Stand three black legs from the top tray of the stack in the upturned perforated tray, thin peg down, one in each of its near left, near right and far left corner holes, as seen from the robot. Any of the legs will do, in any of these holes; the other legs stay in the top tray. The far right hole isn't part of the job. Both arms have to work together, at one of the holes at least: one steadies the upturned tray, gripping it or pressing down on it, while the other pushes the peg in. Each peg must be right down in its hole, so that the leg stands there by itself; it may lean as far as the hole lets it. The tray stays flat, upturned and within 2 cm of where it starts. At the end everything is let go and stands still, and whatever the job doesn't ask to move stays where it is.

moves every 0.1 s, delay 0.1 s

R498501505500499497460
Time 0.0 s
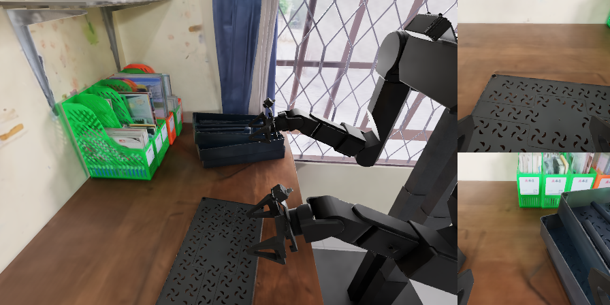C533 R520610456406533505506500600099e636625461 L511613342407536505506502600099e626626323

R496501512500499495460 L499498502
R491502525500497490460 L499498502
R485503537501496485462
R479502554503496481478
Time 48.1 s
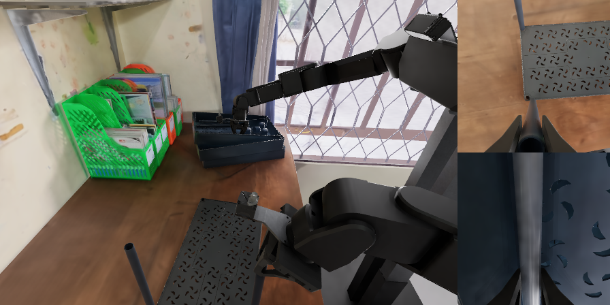C533 R511641488493593463481535592016e586566513 L514590309449584515528499596017e601546255

L509491503
L507491499
L504491495
L502491493
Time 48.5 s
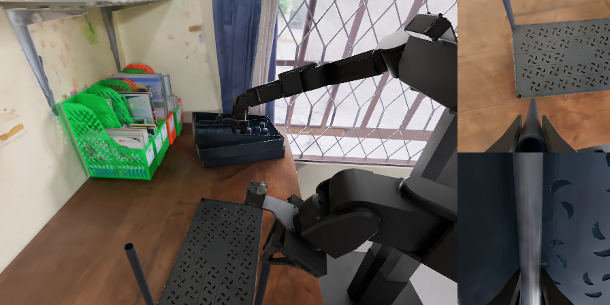C533 R511641488493593463481535592016e586566513 L516590312449584517529499596017e601546255

L501491492
L501492492
L500493494
L499494497
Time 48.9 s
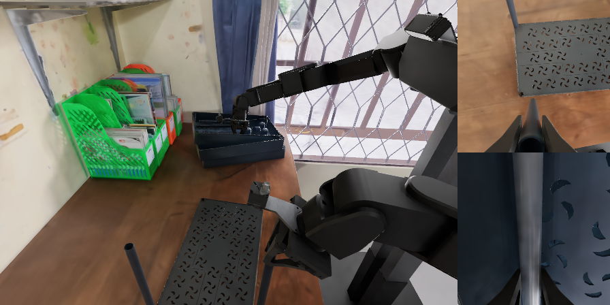C533 R511641488493593463481535592016e586566513 L517589310449585515528500596017e602545254

L498495499
L499497499
L499498499
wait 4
L499500499
L498500498
L495500496499500499490
L493500495
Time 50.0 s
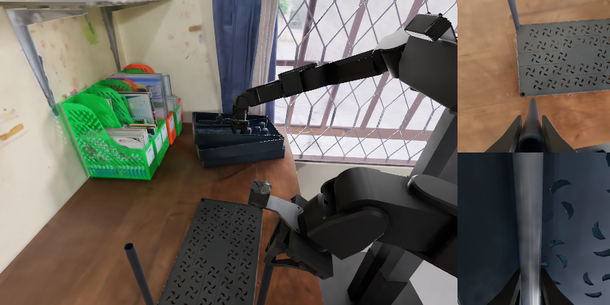C533 R511641488493593463481535592016e586566513 L517589310449585515528500596017e602544254

L488499494500499499490
L487501495
L486501495
L488504498500500499490
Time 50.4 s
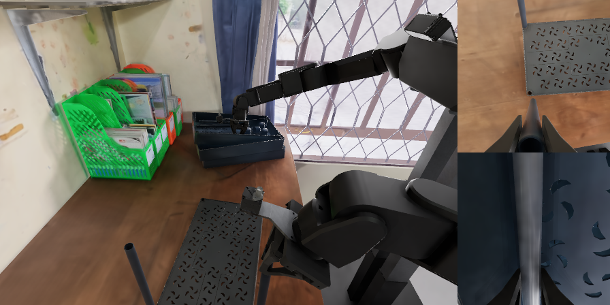C533 R511641488493593463481535592016e586566513 L514588305450586513527501596017e602544254

L489505501
L490505503
L493505503
L494504504
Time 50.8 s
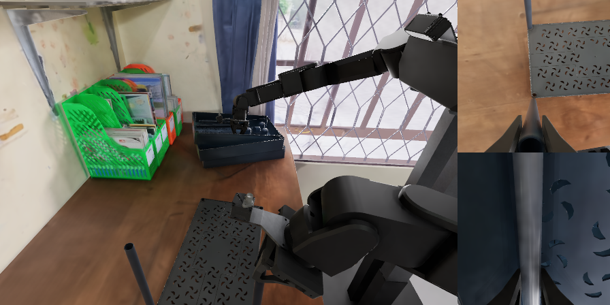C533 R511641488493593463481535592016e586566513 L512588303451586512526501597017e601545255

L495504506
L496503507
L496503508
L496503507
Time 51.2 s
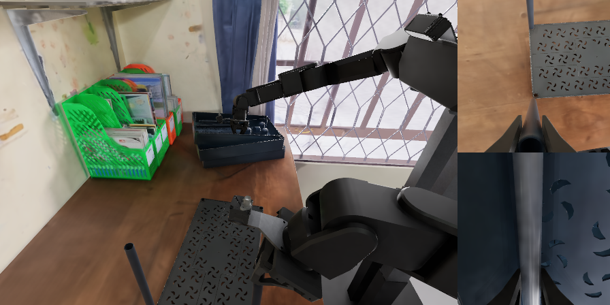C533 R511641488493593463481535592016e586566513 L511589303451586512526501597017e601545255

L498503506
L500502502
hold
hold
